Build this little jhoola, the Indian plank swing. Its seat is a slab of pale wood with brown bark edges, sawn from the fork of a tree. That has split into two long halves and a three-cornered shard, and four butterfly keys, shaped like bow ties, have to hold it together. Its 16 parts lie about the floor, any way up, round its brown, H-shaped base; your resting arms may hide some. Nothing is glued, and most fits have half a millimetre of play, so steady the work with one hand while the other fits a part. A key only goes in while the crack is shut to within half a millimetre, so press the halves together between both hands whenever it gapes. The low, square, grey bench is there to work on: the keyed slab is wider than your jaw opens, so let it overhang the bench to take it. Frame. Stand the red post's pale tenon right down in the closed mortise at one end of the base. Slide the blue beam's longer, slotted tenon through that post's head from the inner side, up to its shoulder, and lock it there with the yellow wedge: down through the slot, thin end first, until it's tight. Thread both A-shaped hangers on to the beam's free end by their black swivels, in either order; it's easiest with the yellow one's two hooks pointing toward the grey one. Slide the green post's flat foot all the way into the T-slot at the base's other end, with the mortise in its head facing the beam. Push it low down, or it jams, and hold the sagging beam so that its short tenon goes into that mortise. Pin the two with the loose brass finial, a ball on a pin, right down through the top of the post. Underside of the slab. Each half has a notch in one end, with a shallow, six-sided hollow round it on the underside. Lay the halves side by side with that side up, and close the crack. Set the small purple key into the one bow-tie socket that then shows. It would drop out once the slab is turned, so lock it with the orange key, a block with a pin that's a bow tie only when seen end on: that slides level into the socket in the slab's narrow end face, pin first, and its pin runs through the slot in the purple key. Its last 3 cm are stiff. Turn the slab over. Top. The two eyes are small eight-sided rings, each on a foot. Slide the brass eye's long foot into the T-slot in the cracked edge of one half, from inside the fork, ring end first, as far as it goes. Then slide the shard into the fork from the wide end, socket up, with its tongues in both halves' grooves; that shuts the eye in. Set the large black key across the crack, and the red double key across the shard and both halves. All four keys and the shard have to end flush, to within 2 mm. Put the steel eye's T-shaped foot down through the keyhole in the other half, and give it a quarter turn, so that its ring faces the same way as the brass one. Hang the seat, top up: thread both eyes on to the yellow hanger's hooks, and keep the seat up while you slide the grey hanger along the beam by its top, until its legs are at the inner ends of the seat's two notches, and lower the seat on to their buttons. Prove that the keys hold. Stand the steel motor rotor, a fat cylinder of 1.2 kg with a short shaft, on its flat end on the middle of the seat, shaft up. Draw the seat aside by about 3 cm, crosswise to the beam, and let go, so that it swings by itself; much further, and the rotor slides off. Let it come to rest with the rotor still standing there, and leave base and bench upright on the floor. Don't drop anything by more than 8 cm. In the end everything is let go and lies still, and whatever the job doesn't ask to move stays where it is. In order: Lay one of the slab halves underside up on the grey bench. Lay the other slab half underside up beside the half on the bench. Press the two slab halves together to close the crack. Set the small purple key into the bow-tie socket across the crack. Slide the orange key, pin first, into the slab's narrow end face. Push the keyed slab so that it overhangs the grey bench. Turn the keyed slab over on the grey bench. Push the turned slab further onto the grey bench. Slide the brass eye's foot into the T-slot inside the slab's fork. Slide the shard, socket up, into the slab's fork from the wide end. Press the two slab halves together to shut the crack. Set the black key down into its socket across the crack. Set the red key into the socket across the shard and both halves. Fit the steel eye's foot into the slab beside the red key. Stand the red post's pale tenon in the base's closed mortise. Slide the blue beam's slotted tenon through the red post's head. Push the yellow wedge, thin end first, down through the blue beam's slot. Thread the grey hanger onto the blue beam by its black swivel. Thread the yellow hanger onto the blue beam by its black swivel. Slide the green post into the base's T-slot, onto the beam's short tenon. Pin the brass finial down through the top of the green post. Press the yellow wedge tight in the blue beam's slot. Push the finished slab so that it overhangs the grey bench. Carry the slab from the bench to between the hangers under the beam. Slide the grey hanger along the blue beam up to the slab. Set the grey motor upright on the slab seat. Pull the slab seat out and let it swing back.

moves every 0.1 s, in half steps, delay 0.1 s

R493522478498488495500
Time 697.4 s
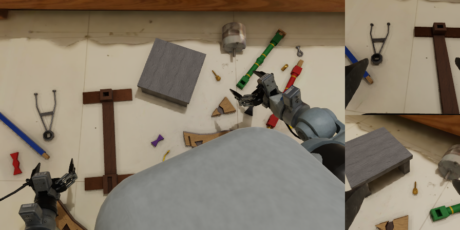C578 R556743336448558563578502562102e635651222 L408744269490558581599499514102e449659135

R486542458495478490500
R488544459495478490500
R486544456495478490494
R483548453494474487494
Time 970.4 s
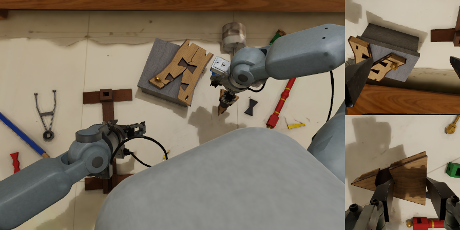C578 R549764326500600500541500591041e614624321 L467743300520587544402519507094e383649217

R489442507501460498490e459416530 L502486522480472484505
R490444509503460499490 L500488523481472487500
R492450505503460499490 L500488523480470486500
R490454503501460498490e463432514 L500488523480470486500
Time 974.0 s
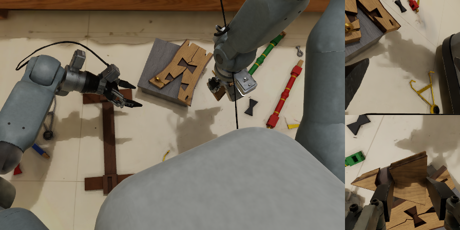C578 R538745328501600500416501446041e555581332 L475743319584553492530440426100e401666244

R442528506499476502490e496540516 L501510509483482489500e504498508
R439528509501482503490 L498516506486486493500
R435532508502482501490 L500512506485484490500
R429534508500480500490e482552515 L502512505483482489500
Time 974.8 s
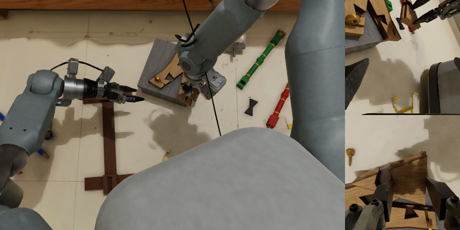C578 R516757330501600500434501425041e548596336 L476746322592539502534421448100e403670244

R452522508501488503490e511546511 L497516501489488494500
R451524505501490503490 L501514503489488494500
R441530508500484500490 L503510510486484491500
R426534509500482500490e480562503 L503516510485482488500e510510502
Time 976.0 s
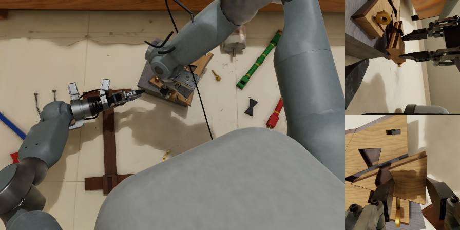C578 R498766332500600501448501415041e547615339 L477757328593517532522403489100e412680240

Re522512504 L503516499491492495500
Re524514505 L503512503496492494500
L501510509495490492500
L502516505490490492500
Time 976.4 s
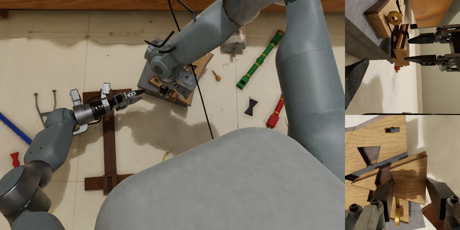C578 R498766332500600501448501415041e548616339 L478760328591515538517402497100e415683239

L500516504490488492500
L500514506492488493500
L504510501495492496500e504500506
L501504503e498494510
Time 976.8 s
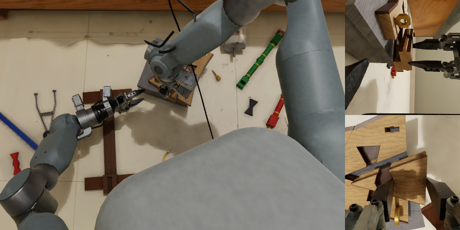C578 R498766332500600501448501415041e549616339 L478763329589512545512401504100e417685238

Re510506502 L502504494
Re510506502
hold
hold
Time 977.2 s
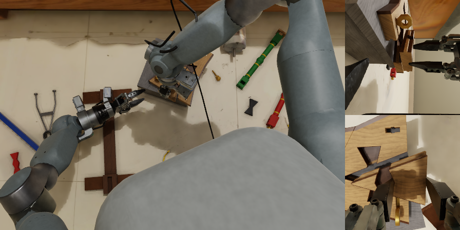C578 R498766332500600501448501415041e550617339 L478764329588512545512401504100e417684239

hold
R501510503
R503518503499498502490
R504520501
R504516501
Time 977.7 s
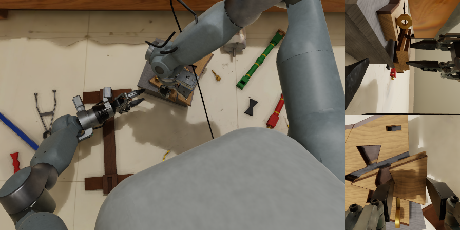C578 R498768332500600501449500414041e550618339 L478764329588512545512401504100e417684239

R501516503
R501516503
R501512498
R501512498e508516501
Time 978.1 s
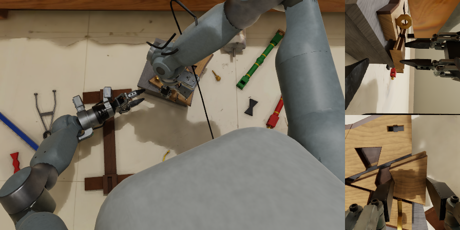C578 R498770333499600501449500414041e550621339 L478764329588512545512401504100e417684239

R500512500e509518499
R502508501
hold
hold
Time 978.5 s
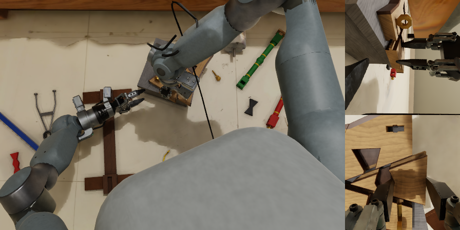C578 R498772333499600501449500414041e551623339 L478764329588512545512401504100e417684239

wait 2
R500502500
R501502503
R502502507500498500514
R503500510
R506500513
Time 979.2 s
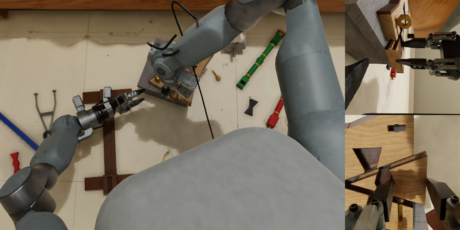C578 R498772333499600500449500414045e551623339 L478764329588512545512401504100e417684239

R510500512500502500495
R510500514501502498491
R509500516503500499493
R504498512
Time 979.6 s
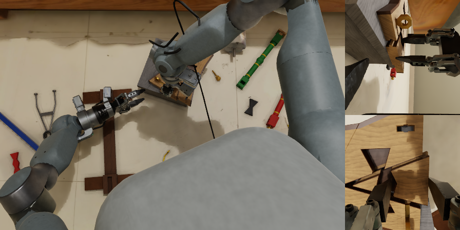C578 R500773335500600500449500414046e552623339 L478764329588512545512401504100e417684239

R502498507
R500498504
hold
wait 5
R502500501
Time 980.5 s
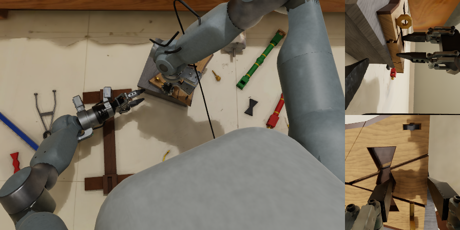C578 R501772337500600501449501414044e552623339 L478764329588512545512401504100e417684239

R501500503
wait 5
R499500497
hold
R500500496
R500496496
R499492497
R498486499
R499484497
R501464498
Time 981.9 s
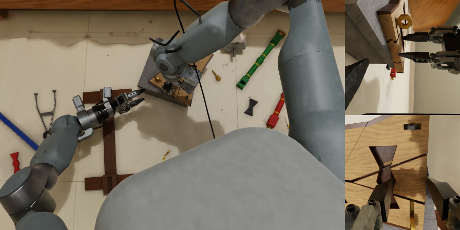C578 R500771337500600502449501414044e553621339 L478764329588513545512401504100e417684239

R502446501
R499460504
R498484499
R502500494
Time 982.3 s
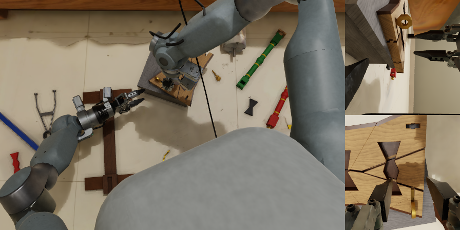C578 R500763338499600502449501414044e555616340 L478764329588513545512401504100e417684239

R501500496
hold
hold
R513488499507492509481 L503492510495500509470
R526474499516484519481 L506484519491500518470
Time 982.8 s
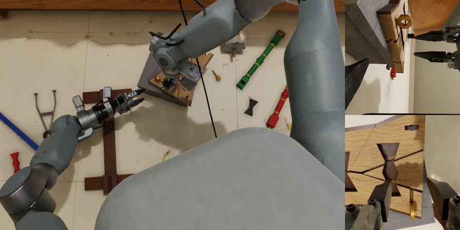C578 R501763338498600503450501413042e556615339 L478765329588515545514401506097e416684238

R541470492520482520476 L513460528493500519460
R544470486520480520485 L522454532492502521465
R549478484520480520484 L527458538490502526460e455454507
R556484487520482520490 L525460548489502530464e460450526
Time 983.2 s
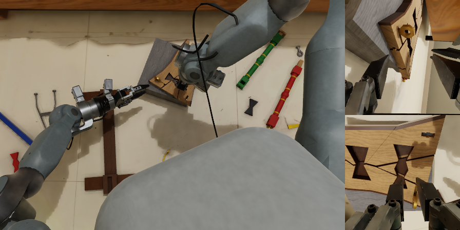C578 R507757339481597517462509408015e570610339 L478762335583534544531406515048e407678234

R565496486518482520488 L532472552488504532460
R568500489518482520493 L536480558488504532472
R568514489521482518500 L535492560488502532486
R564524490521482518500e563538481 L530498562488502532500e521468582
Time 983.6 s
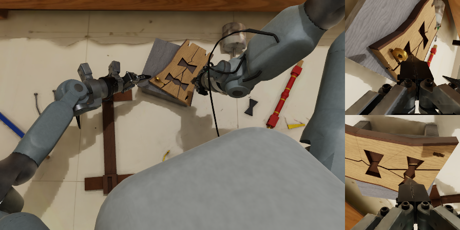C578 R518755338463588528473519406000e585610336 L482759346572558539553418524000e404671242

R559542486519482518500e551558485 L523514553486502533500e527466587
R555554495519484518500 L513530545485502535500
R539560498516486514500 L515538535488500527500
R529556502513490511500 L514538526492500522500
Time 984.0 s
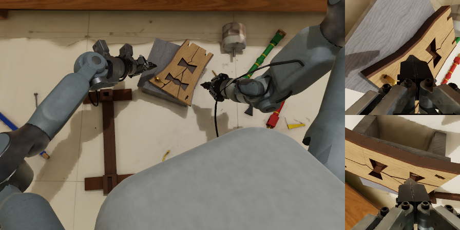C578 R526762337446577535482530406000e594620333 L487763356557576531570435531000e410667257

R514544503509492510500 L508536520494500517500e538488548
R506530502506494507500 L505524515496498511500e526484540
R496522505504496501500 L502522511497500507500
R489518507e504520495 L506520507
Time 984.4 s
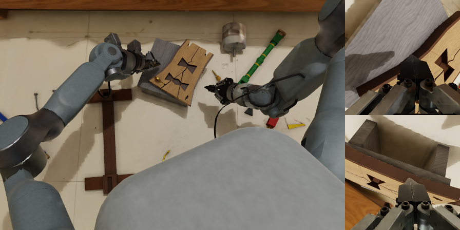C578 R530770338441572537485535407000e594630332 L489769360548583529576444533000e417665265

R485514507e507518494 L507518505
R490512505 L506516502
R490512503 L506516500
R490514503 L510514502e512492515
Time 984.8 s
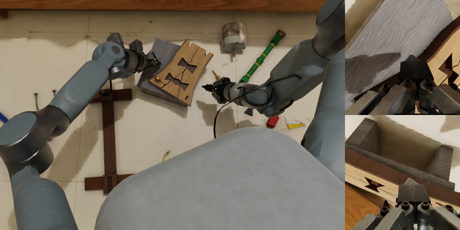C578 R527772339440571537485535408000e594633332 L490772361548583528576445533000e421666267

R490512503 L508516501e513490518
R493508502 L502510501
R494504498e508508495 L500506500
R497502497e510508495
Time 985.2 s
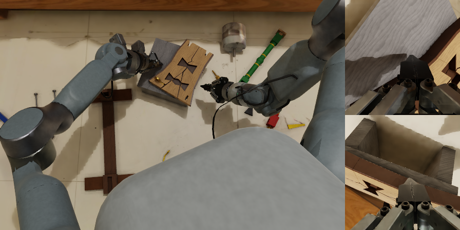C578 R526774340441571537485535408000e592634332 L491774361548583528576445533000e423665269

hold
hold
R499502497
hold
hold
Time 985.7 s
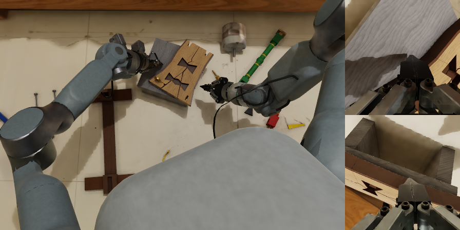C578 R526774340441571537485535408000e593635331 L492774361548583528576445533000e423665270

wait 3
R492500504501500503500 L506500496
R487500506 L512500492
R485500507 L515500488
R486500508 L512500490
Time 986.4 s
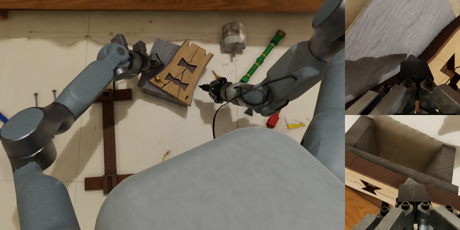C578 R525774340440571537485535408000e593635331 L493774361548583528576445533000e423665269

R491500507 L509500493
R493498506 L511500493
R493496506 L511500493e500490506
R493494508 L514500492e499490508
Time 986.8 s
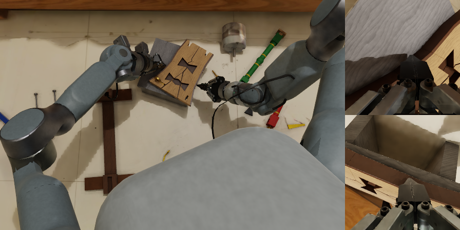C578 R523774341440571537485535408000e592635332 L495774360548583528576445534000e423665269

R493496506e508498496 L509500493
R493496506e508500496 L509500493
R496496505 L503500497
R499498502 L498500499
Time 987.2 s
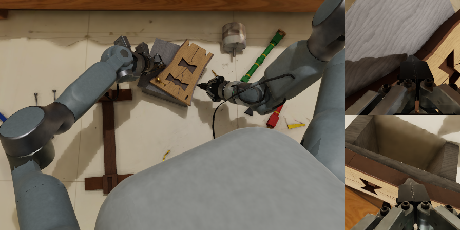C578 R523774341440571536485535407000e593635331 L495774360547583529576445534000e422664270

hold
R503498499 L496500500
R505500498 L490498503
R510500495 L487498506
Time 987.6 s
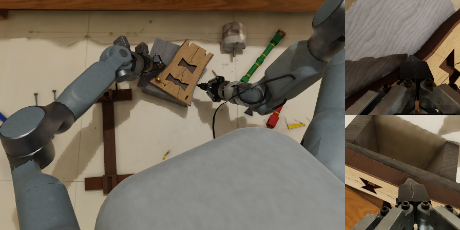C578 R523774341440571537485535408000e593636331 L495775360548583528576445534000e423664270

R513500494 L484498509
R512500496 L487500506
R506500496 L494500504
Le500490506
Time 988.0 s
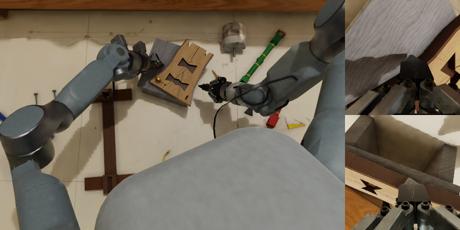C578 R525774341439571537485535408000e594636331 L493774361548583528576445534000e422664271

Le500490506
hold
hold
hold
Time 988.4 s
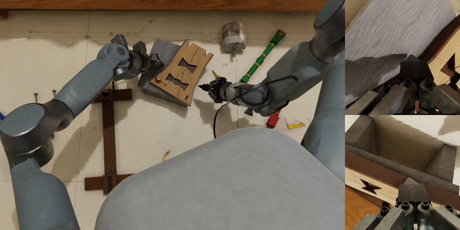C578 R525774340440571537485535408000e595635331 L493774361548583528576445534000e423663271

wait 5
R527490491497502497514
R553480479493504495511
R544482484495504496509
R541500488491506495531
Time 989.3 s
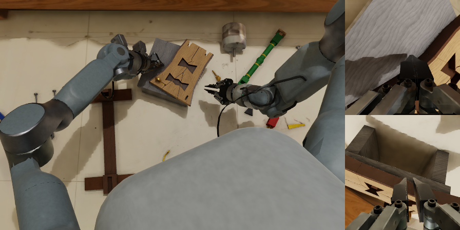C578 R531772338442573536484533407010e599632329 L493774361548583528576445533000e423663271

R554512488486510491529
R568518489485512488521
R564516488485512488535
R567518487483514487531e535484481
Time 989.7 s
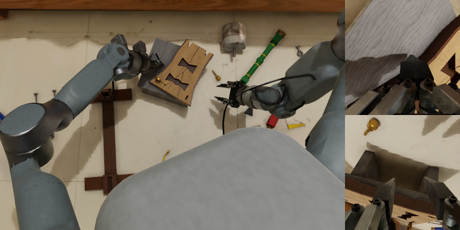C578 R543775334449579533479525406043e604629327 L493774361548583528576445533000e423663271

R564516488485512490521e535486481
R564516490485512490531
R565518492485512488527
R565518492485512488519
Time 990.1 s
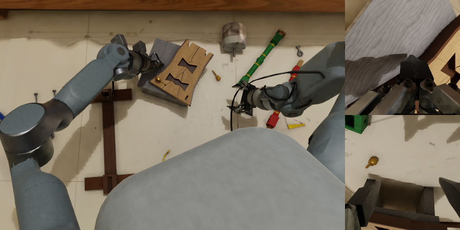C578 R556779330458587527473516405082e609626324 L493774361548583528576445533000e423663271

R567518491485512488506
R567516493485514488500
R564516494485512488500
R539510498492506493500e515496488
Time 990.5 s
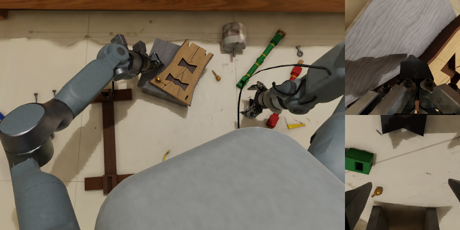C578 R569783327468593519465507407094e612625323 L493774361548583528576445533000e423663271

R532508501493506495500e515498488
R529508496493506495500
R532508499494506493500
R527508497493506495500
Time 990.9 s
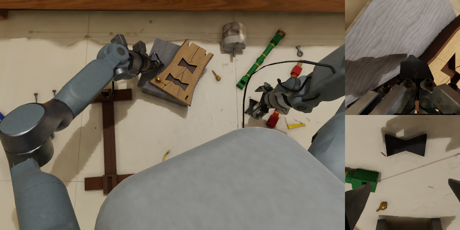C578 R576784326472595516462504408094e614624321 L493774361548583528576445533000e423663271

R522506499495504496500
R519504501497504497500
R518504498497504497500
R518504498497504497500
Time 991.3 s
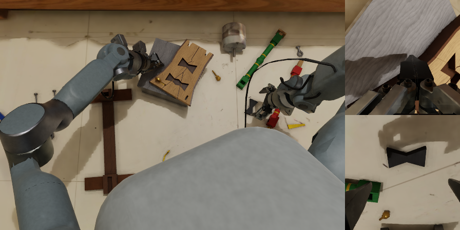C578 R580785325475596513459502409094e615624321 L493774361548583528576445533000e423663271

R515504499497502497500
R515504499496502499500
R508502501
R506502502
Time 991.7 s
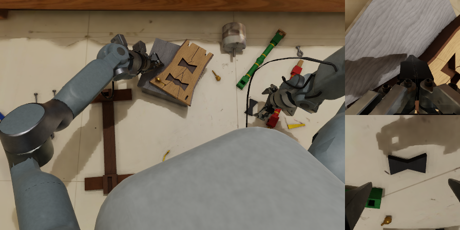C578 R582786325476596512458500409094e615624320 L493774361548583528576445533000e423663271

hold
hold
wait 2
R495520502498500499489
R490538503499498497489
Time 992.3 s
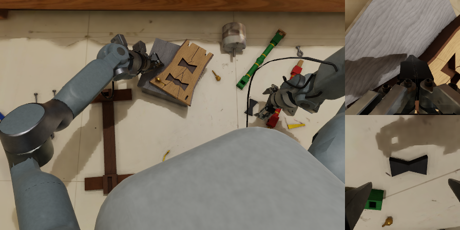C578 R583787325476597511457500410093e615625321 L493774361548583528576445533000e423663271

R488534504501496498491
R492528504500498500492
R496526505500500500494
R494524504
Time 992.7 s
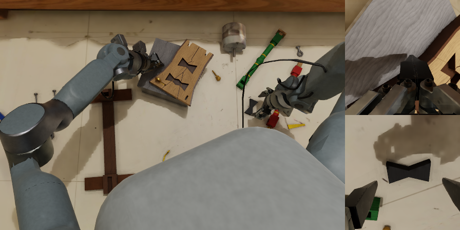C578 R581793325477597511458500409081e610630323 L493774361548583528576445533000e423663271

R495516502
R495514502
R494514504
R492516504
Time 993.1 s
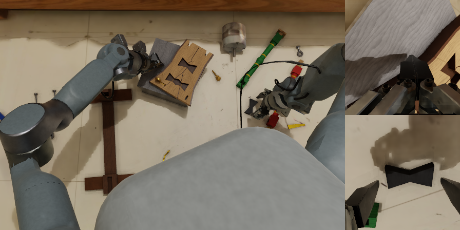C578 R581797325477597511458500409078e608634324 L493774361548583528576445533000e423663271

R495516502
R493514502
R495508502500500500495
R495502502500500500495
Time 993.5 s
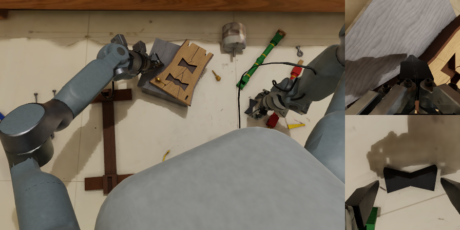C578 R580799326477597511458500409078e606636324 L493774361548583528576445533000e423663271

hold
hold
hold
hold
R497500501500500500460
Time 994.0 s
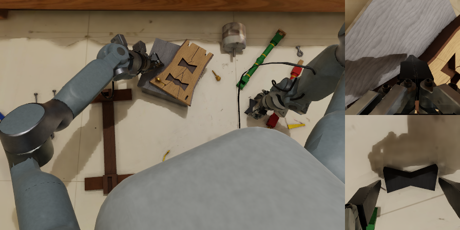C578 R580799326477597511458500409074e606636324 L493774361548583528576445533000e423663271

R500500500500500500460
R500500500500500500460
R500500500500500500460
R500500500500500500460
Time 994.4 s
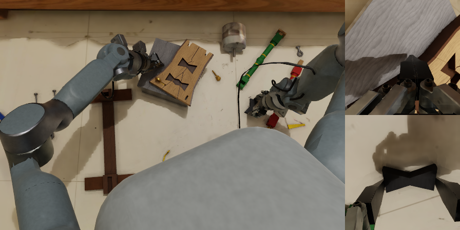C578 R580799326477597511458500409063e606636324 L493774361548583528576445533000e422662271

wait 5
R500470500 L485472490499500502514
R500440500 L468444482499500502508
R486418508502490501490 L482430485509500503536
R474410514502480501490 L512434485518502504531
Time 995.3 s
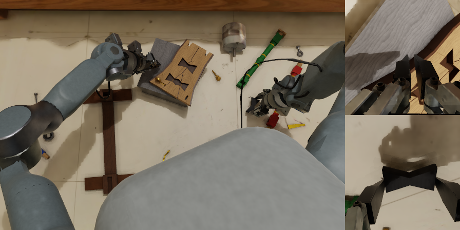C578 R580792326477597510460500408063e609629324 L487768359546584529577446534012e416659269

R457410523501470503490 L548442475521506506540
R452412525501466503490e517426489 L552446475525504507539
R453422527502468501490e509436493 L561460469527504508540
R456432526502470501490 L567476463525504507540
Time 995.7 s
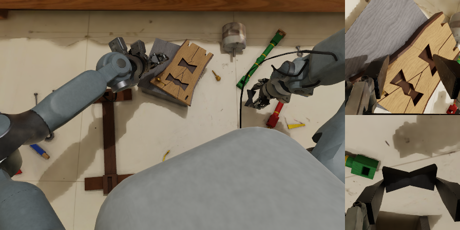C578 R572775329476597505480500402063e613615323 L493757357541580543580446525062e408657264

R465450519500476500490 L561488463517504506532e504528482
R460456521500476500490 L561504463521504508519e513540481
R453458523500470500490 L565510469529502509508
R459466525502476501490 L561518461519504505500
